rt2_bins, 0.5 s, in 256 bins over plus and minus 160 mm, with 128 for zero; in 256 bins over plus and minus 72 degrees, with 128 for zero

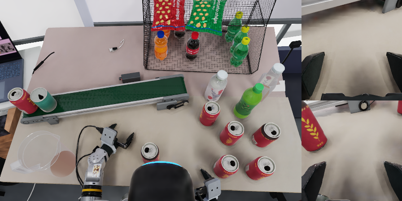R 146 -114 35, 84 46 -28, 39 -88 -27, 82. L 316 155 19, 84 -44 -33, -45 -89 5, 82. Camera 10 -6 853, 47 6 -88, 4 -100 -4

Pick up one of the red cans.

0 104 62 132 112 121 112 0 128 128 128 128 128 128 0
